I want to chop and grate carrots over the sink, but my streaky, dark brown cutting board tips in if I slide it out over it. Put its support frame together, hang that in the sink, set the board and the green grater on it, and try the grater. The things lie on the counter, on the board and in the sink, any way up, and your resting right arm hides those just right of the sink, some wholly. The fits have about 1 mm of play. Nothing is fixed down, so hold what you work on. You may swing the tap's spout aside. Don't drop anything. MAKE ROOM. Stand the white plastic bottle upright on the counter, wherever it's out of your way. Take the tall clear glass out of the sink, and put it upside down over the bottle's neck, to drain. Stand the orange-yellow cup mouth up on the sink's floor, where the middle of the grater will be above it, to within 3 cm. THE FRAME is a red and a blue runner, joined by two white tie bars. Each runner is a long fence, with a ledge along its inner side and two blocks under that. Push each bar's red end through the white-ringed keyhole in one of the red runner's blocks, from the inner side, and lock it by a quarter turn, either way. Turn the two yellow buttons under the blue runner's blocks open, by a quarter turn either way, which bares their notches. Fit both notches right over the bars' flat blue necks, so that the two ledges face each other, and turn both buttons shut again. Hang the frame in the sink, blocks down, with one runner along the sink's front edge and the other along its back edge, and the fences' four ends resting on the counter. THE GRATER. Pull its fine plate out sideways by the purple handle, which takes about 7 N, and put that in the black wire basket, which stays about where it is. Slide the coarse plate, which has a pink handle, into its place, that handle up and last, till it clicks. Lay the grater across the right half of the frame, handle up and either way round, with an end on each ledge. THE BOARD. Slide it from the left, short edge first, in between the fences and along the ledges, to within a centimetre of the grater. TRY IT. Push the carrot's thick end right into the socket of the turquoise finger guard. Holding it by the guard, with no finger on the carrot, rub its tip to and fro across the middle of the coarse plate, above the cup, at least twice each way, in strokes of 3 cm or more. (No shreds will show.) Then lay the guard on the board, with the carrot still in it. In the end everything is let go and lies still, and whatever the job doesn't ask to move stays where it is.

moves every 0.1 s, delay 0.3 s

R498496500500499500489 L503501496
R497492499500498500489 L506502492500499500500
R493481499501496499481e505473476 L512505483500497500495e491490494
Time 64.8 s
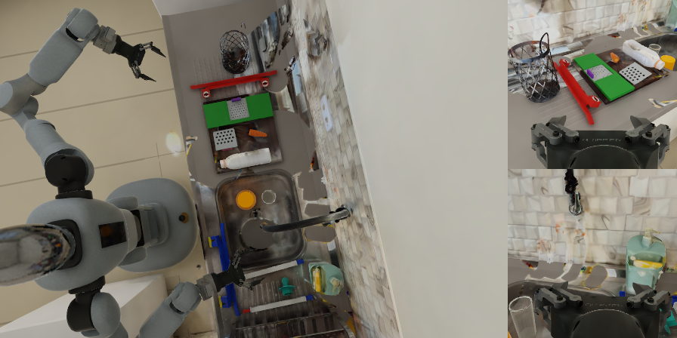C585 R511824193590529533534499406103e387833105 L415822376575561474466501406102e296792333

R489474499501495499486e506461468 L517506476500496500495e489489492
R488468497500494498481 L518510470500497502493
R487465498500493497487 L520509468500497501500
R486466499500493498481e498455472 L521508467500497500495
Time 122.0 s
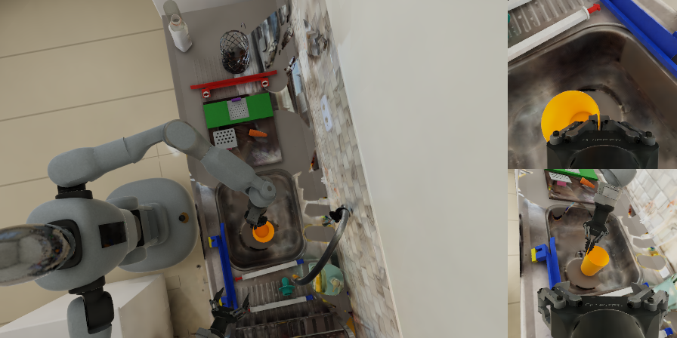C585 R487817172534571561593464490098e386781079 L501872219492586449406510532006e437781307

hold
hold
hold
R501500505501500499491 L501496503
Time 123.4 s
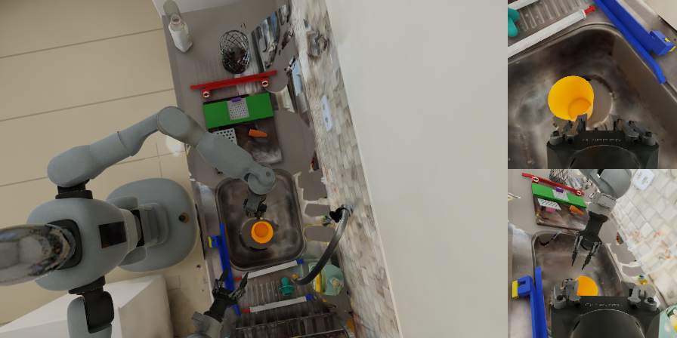C585 R489813192542555572588455483067e389776079 L500862233492587452405508530037e432774317

R497501536507499495500 L490493532503497501506
R497502536506499496500 L488493533503498501508
R498503535506499496500e533480512 L488493531503498501506
R497503536506498495500e535487514 L488494533503498501500
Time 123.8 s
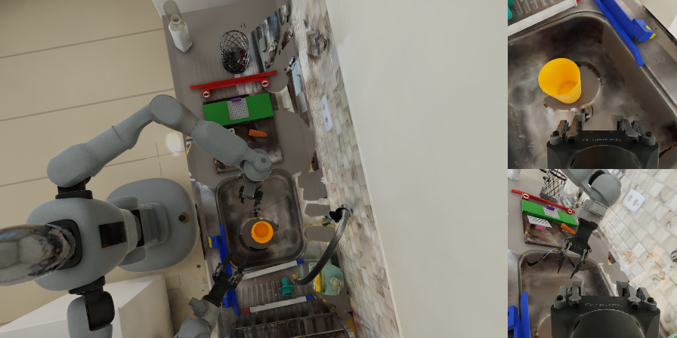C585 R490810206547542577583449477053e396767080 L496859247491589455404505527046e427772325

R498502536507499495500 L488494532503498501500
R498502536507499495500 L489493532503497501500
R497503536507499495500 L489493532503497500500
R498504536507499495500 L488493532503497500500
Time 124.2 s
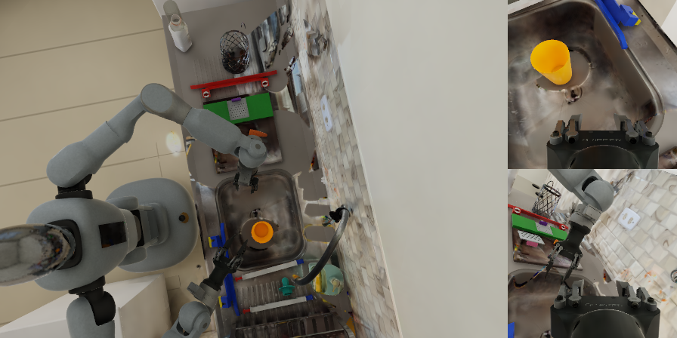C585 R491809220550530581579445472053e409758086 L492857260491591458403502524052e420769333

R500503536507499495500 L487494532503497501500
R503503535506499495500 L488494531503498501500
R504503535506499494500e538516530 L488493532503497500500
R504503535507500494500e536522531 L488493532503497500500
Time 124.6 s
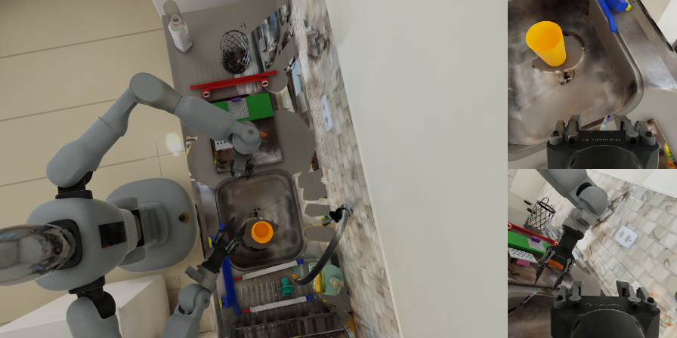C585 R490808235551516584575443466053e426754095 L487854274493592462402500519052e413766340

R505504534508500494500 L487493532503497501500e481488511
R503503535507500494500 L488494531503497500500e482488510
R505504535507500494500 L488494532503497500500
R504503536507500494500 L487496532503497500500
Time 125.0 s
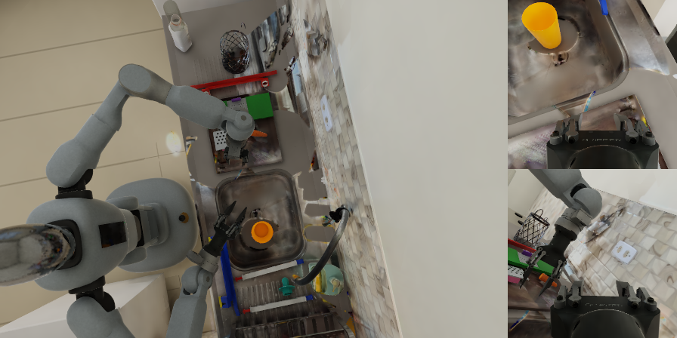C585 R490808249551503586570441460053e441759108 L483852288494594466401499515052e405764346

R506504535507500494500 L488496532503497500500
R505503535507500494500e518533535 L487496532503496500500
R506504535507500494500e515535535 L487497532503496500500
R507505534508501494500 L487499532503496500500
